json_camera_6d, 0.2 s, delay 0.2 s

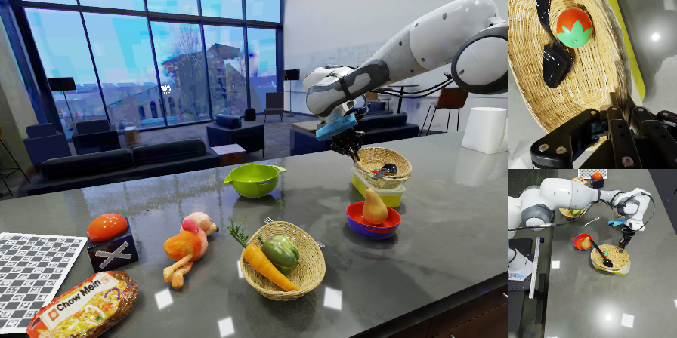R 376 -42 900, 55 80 23, -74 35 58, 9. Camera 421, -5 -94 -35
{"arm": {"position": [0.376, -0.042, 0.900], "rotation": [-0.383, 0.490, -0.784, -0.740, 0.346, 0.577], "gripper": 0.009}}

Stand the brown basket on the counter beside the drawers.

{"arm": {"position": [0.374, -0.063, 0.892], "rotation": [-0.386, 0.489, -0.782, -0.737, 0.347, 0.580], "gripper": 0.000}}
